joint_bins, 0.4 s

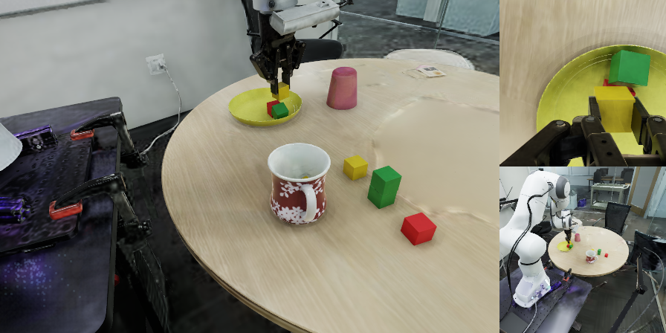R joints -2 38 14 -119 -24 156 -75, 562 141 76, 2 0 -100, -97 -24 -2, 30. Camera 306 -496 375, 20 77 -61, 95 -31 -9

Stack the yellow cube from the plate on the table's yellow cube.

108 128 127 128 129 129 117 0
